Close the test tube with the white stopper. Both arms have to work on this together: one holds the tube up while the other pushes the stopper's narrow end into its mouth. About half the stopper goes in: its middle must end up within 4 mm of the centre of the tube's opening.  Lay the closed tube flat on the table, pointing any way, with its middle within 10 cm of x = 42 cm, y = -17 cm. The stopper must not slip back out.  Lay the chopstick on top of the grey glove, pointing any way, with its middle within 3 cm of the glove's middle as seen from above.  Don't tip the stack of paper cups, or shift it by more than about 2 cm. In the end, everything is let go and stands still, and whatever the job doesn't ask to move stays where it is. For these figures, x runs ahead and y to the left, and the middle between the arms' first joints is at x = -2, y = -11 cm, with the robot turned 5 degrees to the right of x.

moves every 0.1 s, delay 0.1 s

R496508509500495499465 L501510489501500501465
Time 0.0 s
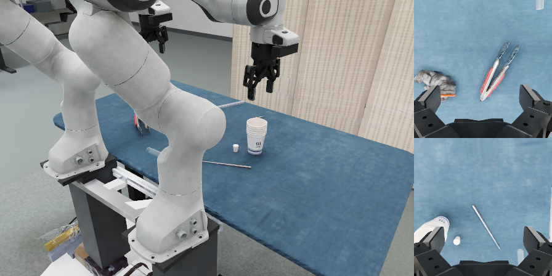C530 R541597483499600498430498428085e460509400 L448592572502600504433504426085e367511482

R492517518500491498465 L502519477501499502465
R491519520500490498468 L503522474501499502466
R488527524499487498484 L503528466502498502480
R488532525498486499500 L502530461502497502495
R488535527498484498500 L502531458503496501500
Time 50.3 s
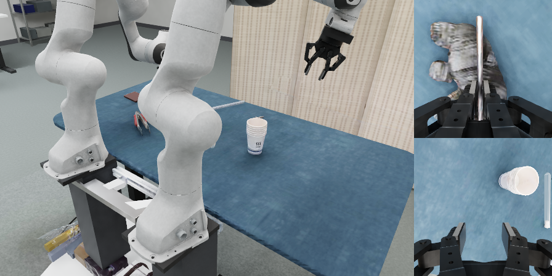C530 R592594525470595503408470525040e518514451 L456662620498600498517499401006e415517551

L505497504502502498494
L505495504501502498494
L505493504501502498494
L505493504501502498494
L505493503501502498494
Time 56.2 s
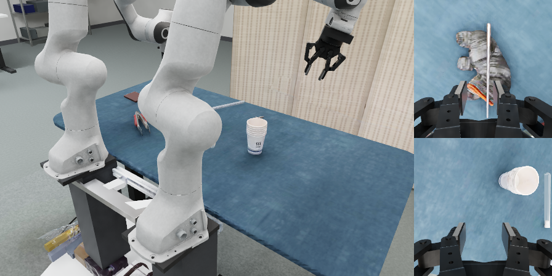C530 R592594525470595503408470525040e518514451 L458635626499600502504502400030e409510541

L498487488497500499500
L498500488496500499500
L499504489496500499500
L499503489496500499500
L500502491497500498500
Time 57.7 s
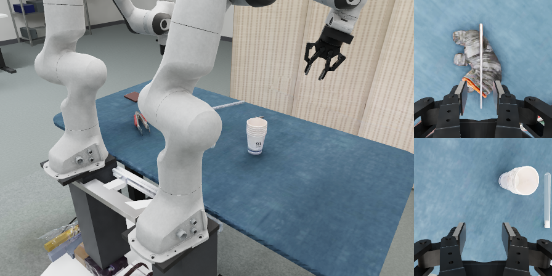C530 R592594525470595503408470525040e518514451 L458632623500600500504500400030e406508536

hold
hold
hold
hold
hold
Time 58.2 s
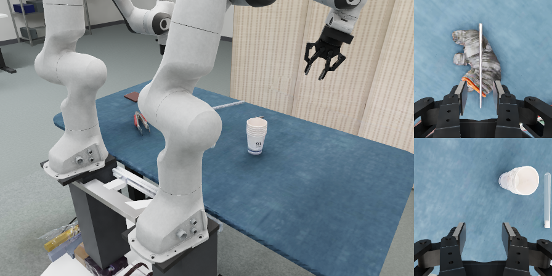C530 R592594525470595503408470525040e518514451 L457632623500600500504500400030e406508536

hold
hold
hold
hold
hold
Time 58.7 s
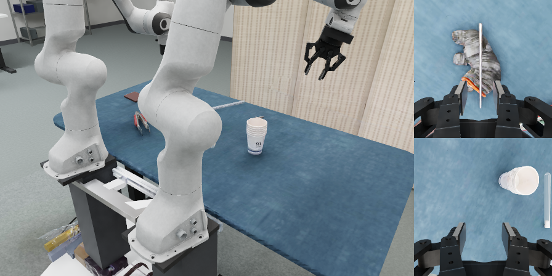C530 R592594525470595503408470525040e518514451 L457632623500600500504500400030e406508536

hold
hold
hold
hold
hold
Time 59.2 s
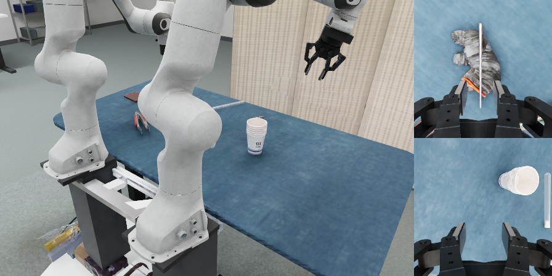C530 R592594525470595503408470525040e518514451 L457632623500600500504500400030e406508536

done
